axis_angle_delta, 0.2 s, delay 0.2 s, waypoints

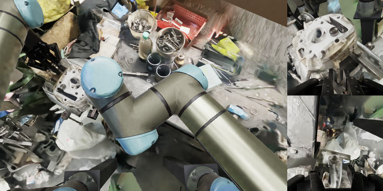R 342 146 246, 10 23 -97, -93 38 0, 50. L 480 311 228, -42 -47 -78, -36 87 -33, 21. Camera 194 15 815, 28 -4 -96, -4 -100 3

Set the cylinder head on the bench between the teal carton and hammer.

right position: -0.1 0.1 -0.7; rotation: 0.31 0.91 -0.27 0.5; gripper: 1.0
left position: -0.1 -0.2 -0.4; rotation: -0.02 1.00 0.02 0.1; gripper: 0.0
